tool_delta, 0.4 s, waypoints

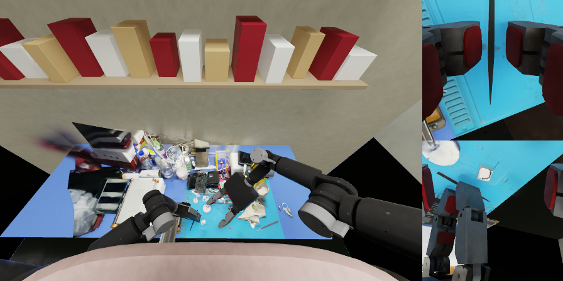R 22 827 214, -56 78 -29, 47 0 -89, 106. L -94 890 210, 25 97 8, 93 -21 -31, 27. Base. Camera 903, 0 75 66, 100 0 0

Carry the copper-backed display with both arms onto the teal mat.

R500500500 L496501460502503499518 B500500499
